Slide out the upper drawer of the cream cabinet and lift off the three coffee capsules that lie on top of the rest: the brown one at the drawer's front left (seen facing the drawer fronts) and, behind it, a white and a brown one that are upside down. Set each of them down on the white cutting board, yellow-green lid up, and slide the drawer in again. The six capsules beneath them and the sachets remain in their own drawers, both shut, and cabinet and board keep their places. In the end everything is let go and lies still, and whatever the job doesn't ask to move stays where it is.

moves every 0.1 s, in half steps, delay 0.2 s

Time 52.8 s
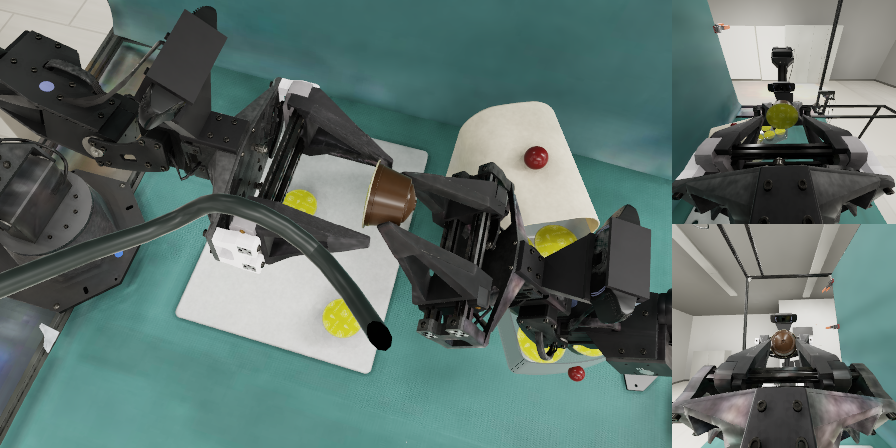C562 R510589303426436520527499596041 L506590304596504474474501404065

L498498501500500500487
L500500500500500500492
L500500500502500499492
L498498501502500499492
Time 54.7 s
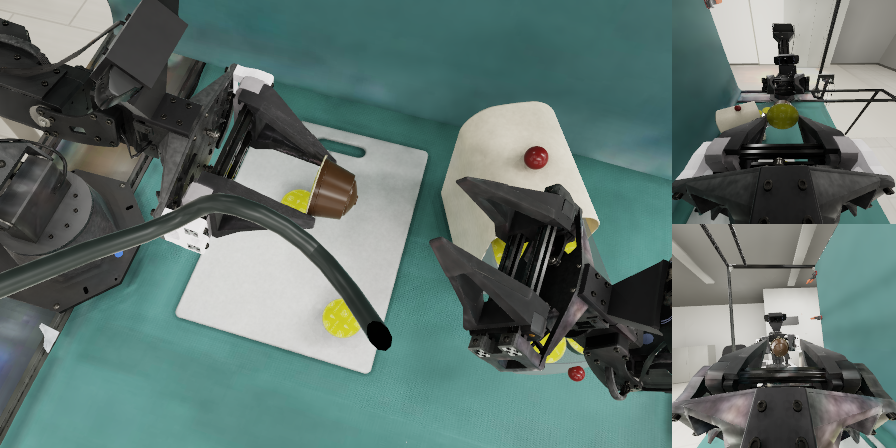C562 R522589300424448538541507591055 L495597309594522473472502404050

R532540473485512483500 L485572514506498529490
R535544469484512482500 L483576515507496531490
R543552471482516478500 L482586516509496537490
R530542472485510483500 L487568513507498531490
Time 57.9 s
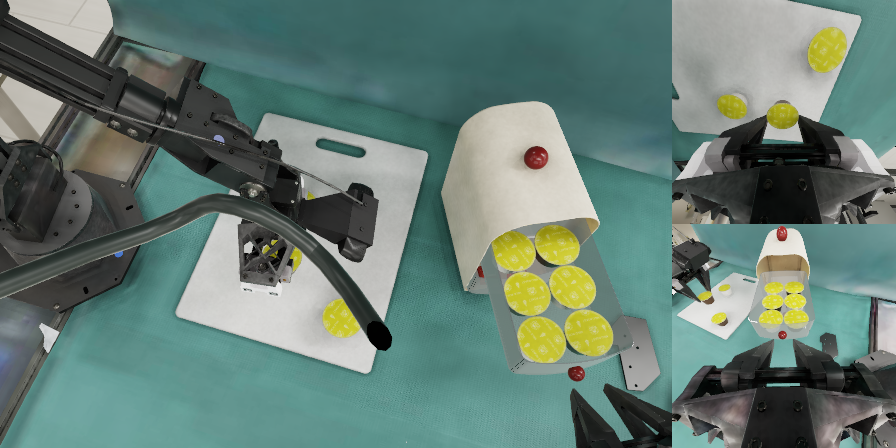C562 R564646280484551585598501518030 L480667325499600502483502401050

R494506501 L484510501
R496506500 L484510501
R496506500 L484510501501498506490
R497504502 L484508501
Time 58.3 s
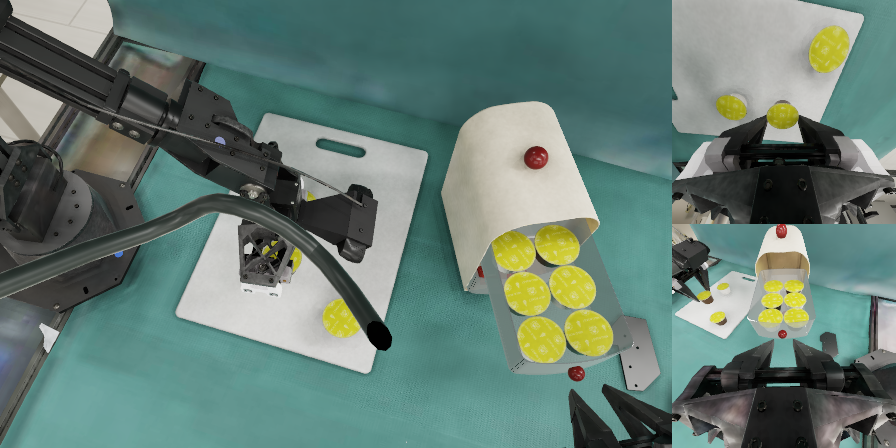C562 R564647280484551585598500518030 L480668325499600502483502401050

L487506499
L492504498
L494502499
hold
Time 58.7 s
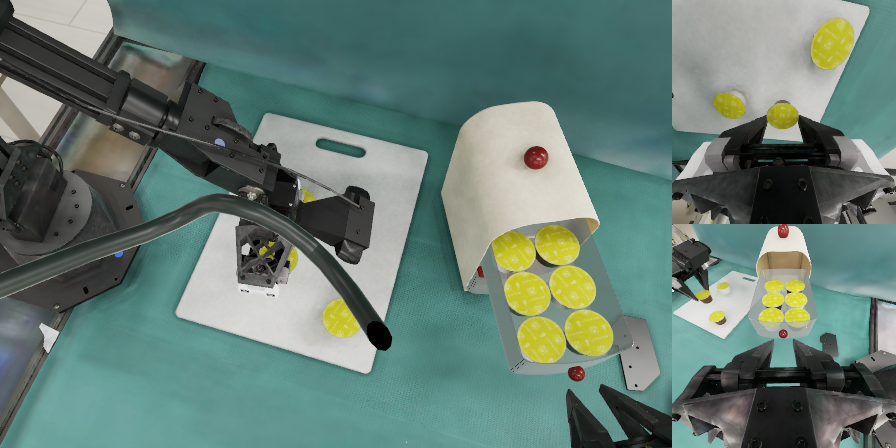C562 R563647281484550585598499519030 L479669325497600502484502401050

hold
hold
hold
R498504508
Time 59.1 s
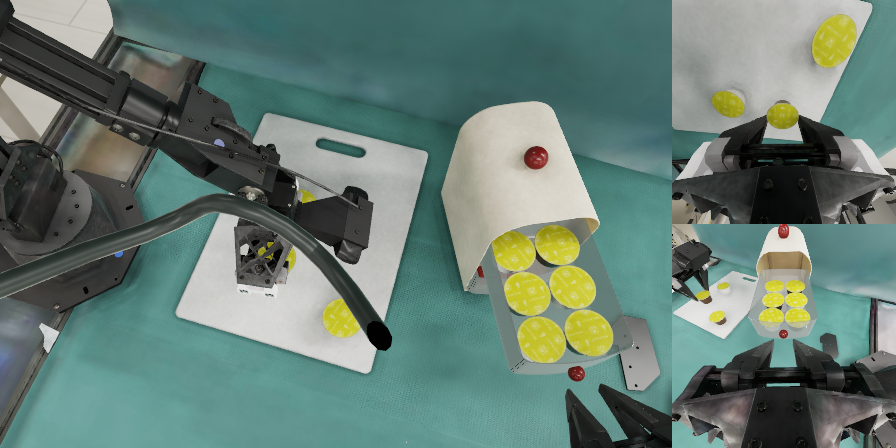C562 R563647281484550585598499519030 L478669325497600502485502401050

R496510519
R496508531 L500508500
R499506536 L502514499
R500504542 L502518499
R499502548 L502516499
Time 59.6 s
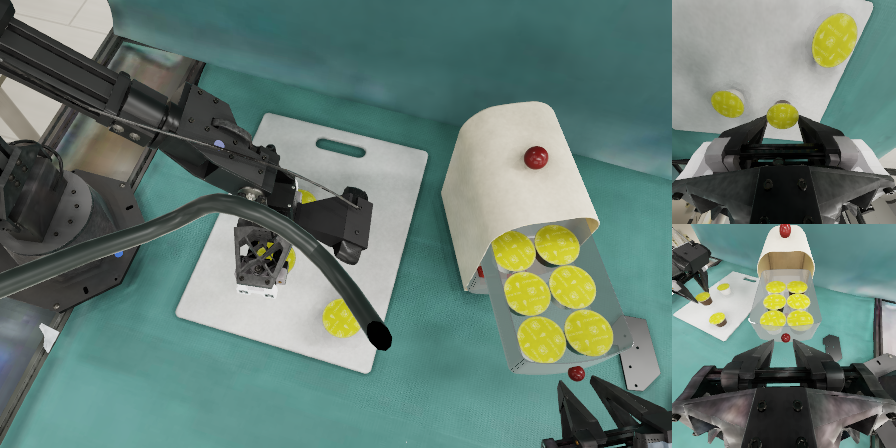C562 R561648285484550585598500518030 L478670325497600502485502401050

R499500559 L502512499
R497498568 L500512500
R497498578 L502506499
R497498582 L500506500
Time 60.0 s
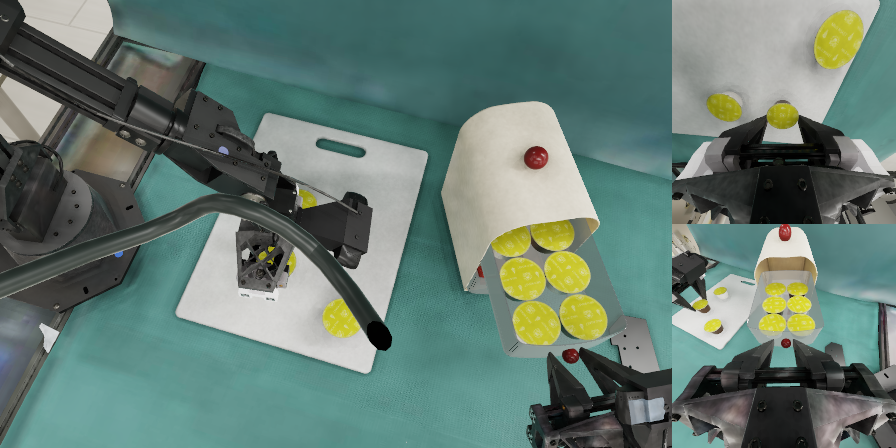C562 R560649294484550585598500519030 L478672325497600502485502401050

R499498562
R499498555
R499500548
R499498548
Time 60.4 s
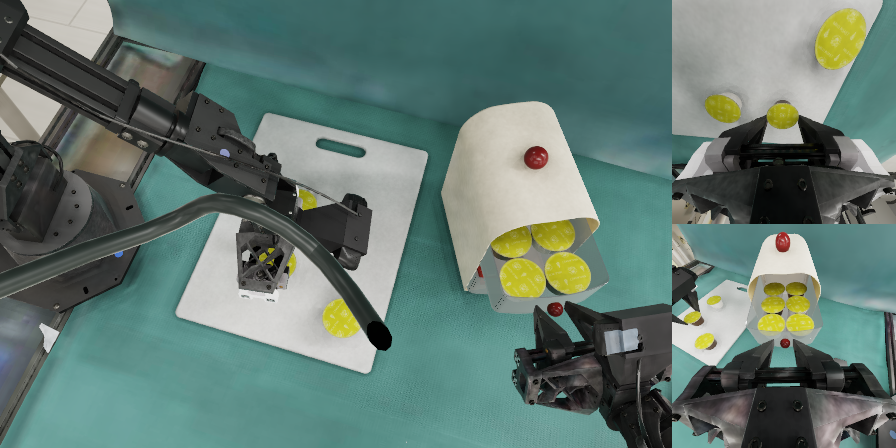C562 R558649305484550585598500518030 L478673325497600502485502401050

R502500541
R504498528
R504498521
R502500518
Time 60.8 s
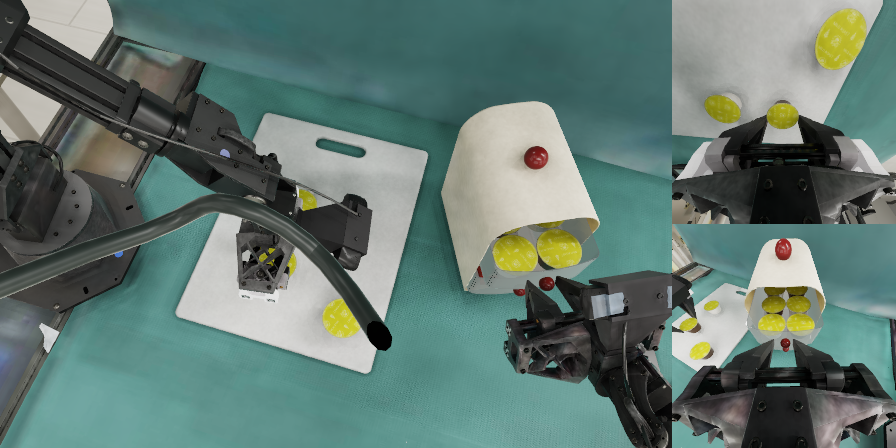C562 R558649313484550585598500518030 L478673325497600502485502401050

R502500518
R502498518
R502498518
R500498519
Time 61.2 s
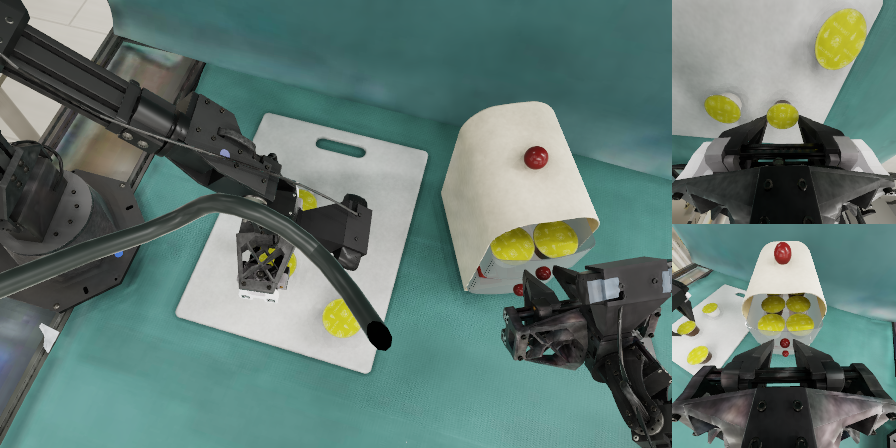C562 R557649315484550585598500519030 L478673325497600502485502401050

R500498514
R499498510
R499498506
R500498504
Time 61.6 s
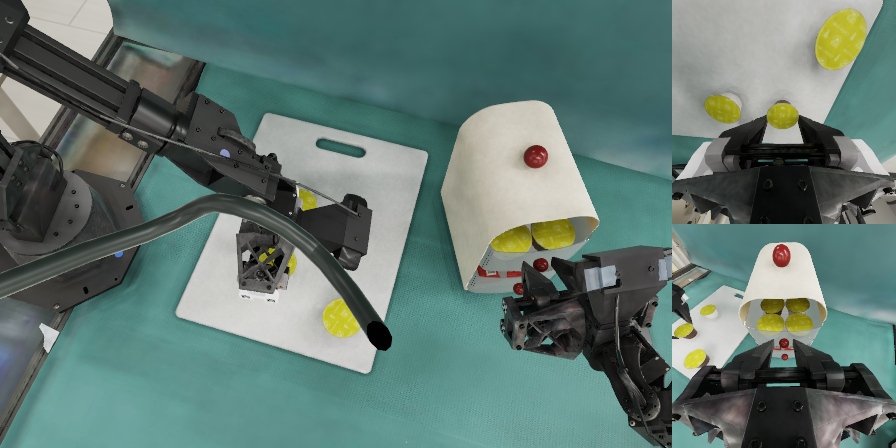C562 R557649317484550585598500519030 L478673325497600502485502401050

hold
hold
L500500500500502500517
L500500500500500500517
L500500500500500500512
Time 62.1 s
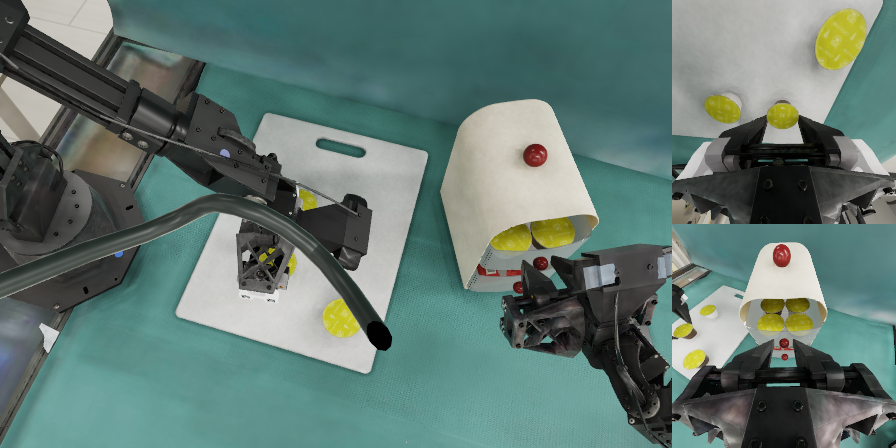C562 R558649318484550585598499519030 L478673325497600502485502401054

hold
hold
hold
hold
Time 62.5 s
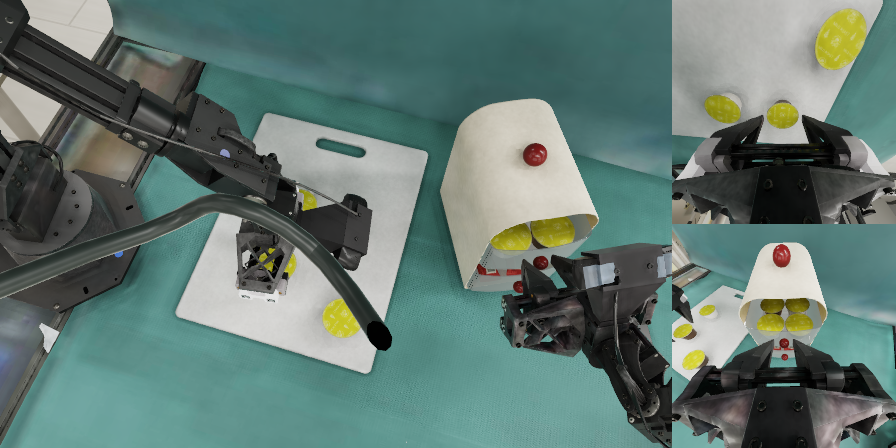C562 R558649318484550585598499519030 L478673325497600502485502401065

R502490480 L500472500
R505482459 L500444500
R505462443498498501535 L504410500
R502450435498496501535 L512388497499500494500
R502432440499498503523 L512374497499500494500
R503422441499500503505 L511368498
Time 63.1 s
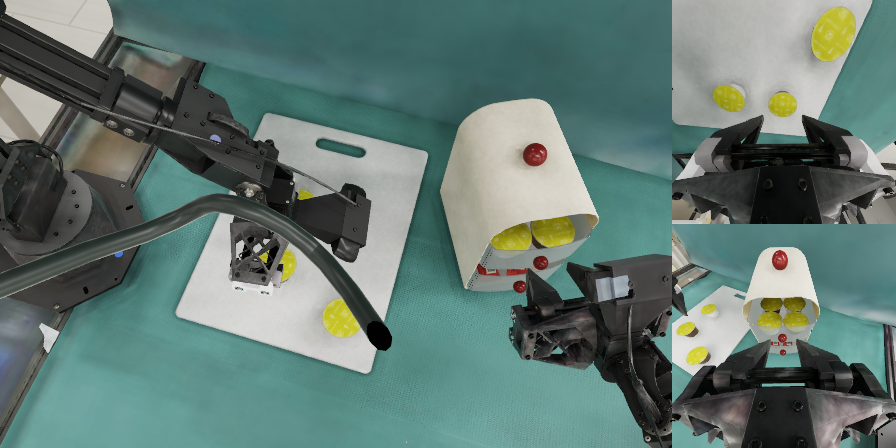C562 R559644312485550585598498518060 L477662325494600503485502401065

R500446458 L509408499
R499476475 L508452497
R497496488 L508480497
R496500490 L511484498
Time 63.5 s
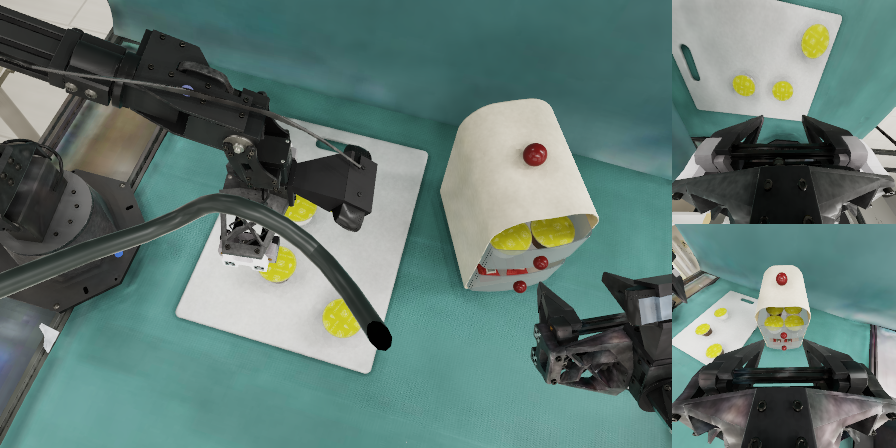C562 R560634306486550586598499517065 L477648325495600503485502401065

R495498492 L511484498
R497498495 L511484498
L508488497
L503494498
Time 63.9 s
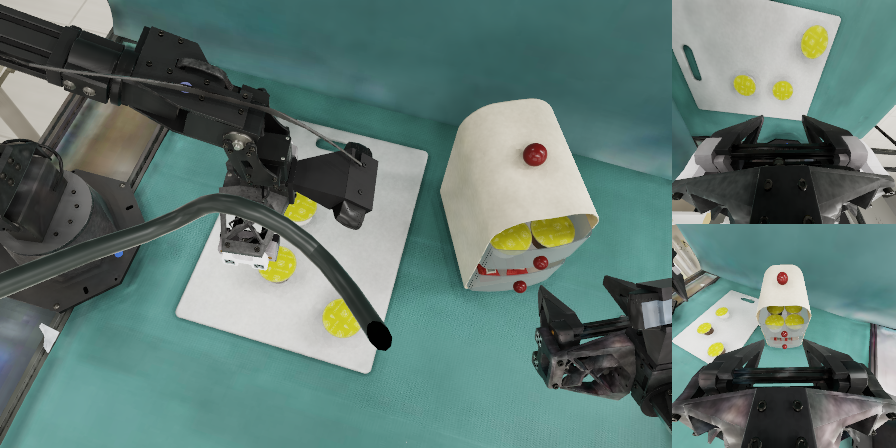C562 R560634305485550585598499518065 L478647325496600503485502401065

hold
hold
hold
hold
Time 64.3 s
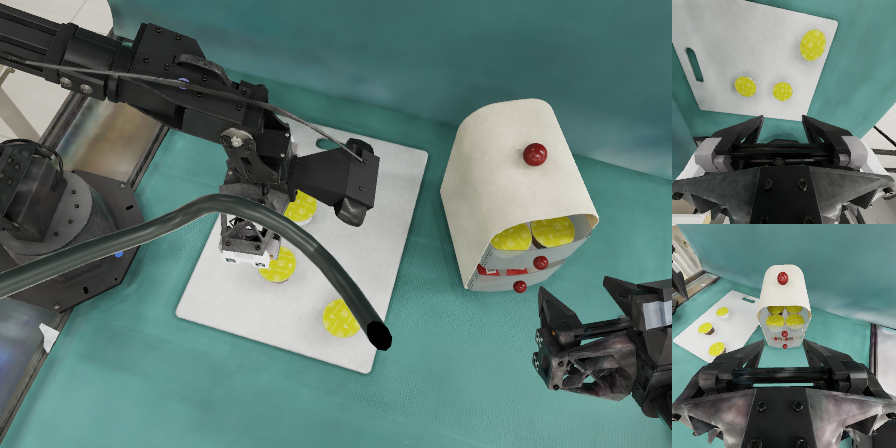C562 R559634305485550585598499518065 L479646325497600502485502401065

hold
hold
hold
hold
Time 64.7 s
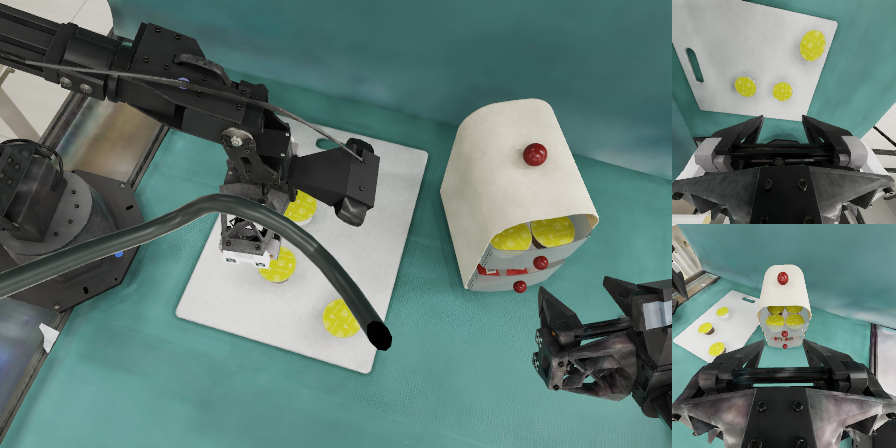C562 R559634305485550585598499518065 L479646325497600502485502401065

hold
hold
hold
hold
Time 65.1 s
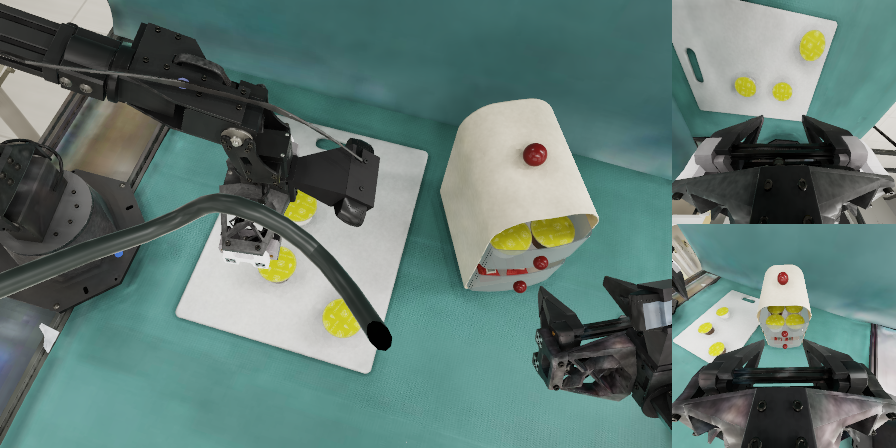C562 R559634305485550585598499518065 L479646325497600502485502401065

hold
hold
hold
hold
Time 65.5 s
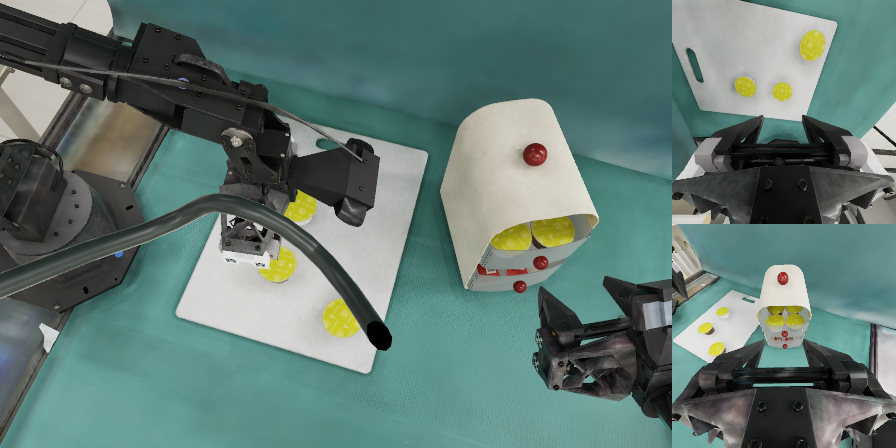C562 R559634305485550585598499518065 L479646325497600502485502401065

done
